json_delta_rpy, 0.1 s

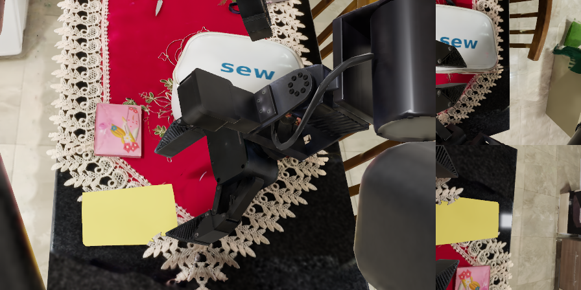R 313 109 51, -2 58 -82, 100 5 1, 103. L 477 -8 186, -38 -43 -82, -92 20 33, 22. Camera 1 196 697, 50 -22 -84, -12 -98 18

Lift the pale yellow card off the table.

{"right": {"position": {"x": -0.6, "y": 0.8, "z": -1.3}}}
